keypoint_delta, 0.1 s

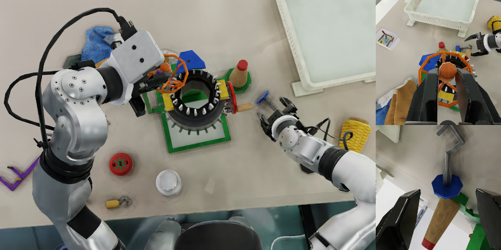R 203 879 279, -11 71 69, -64 49 -60, 55. L -39 563 243, 66 60 45, 51 9 -86, 16. Camera 927, 0 96 26, 100 0 0

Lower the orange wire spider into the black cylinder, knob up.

R500500500503497503497502497 L524510509501490506517496479
